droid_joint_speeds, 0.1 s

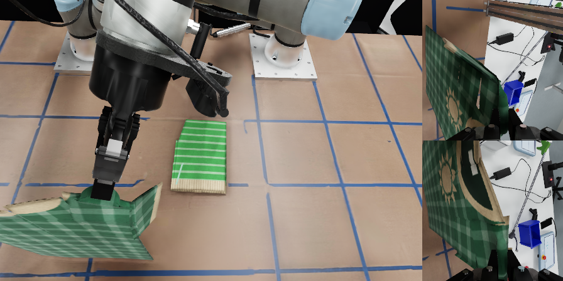R joints 81 -77 68 -117 -85 270, 741 -338 485, 57 0 -82, 82 -14 56, 12. L joints -113 -122 -45 -61 87 -117, 740 -96 487, 58 -30 -76, 81 15 56, 11. Camera 860 6 810, -50 7 -86, 3 100 7

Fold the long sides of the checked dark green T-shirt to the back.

[0.00, 0.00, 0.00, 0.00, 0.00, 0.00, 1.00, 0.00, 0.00, 0.00, 0.00, 0.00, 0.00, 1.00]
